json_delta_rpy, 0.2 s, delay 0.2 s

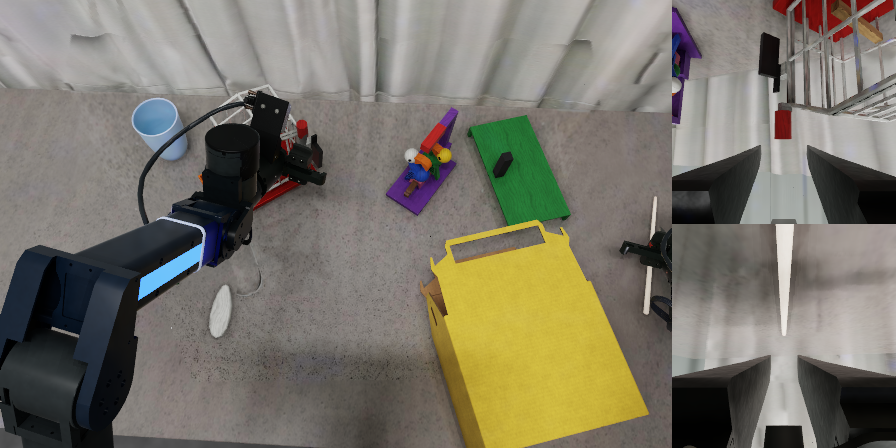R 466 -531 53, 78 -23 -58, 28 96 -1, 20. L 568 85 190, 82 -33 -47, 38 92 0, 41. Camera 138 -3 873, 39 2 -92, 2 -100 -2

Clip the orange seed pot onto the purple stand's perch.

{"right": {"position": {"x": -0.4, "y": 0.5, "z": -0.4}, "grip": 0.24}, "left": {"grip": 0.50}}
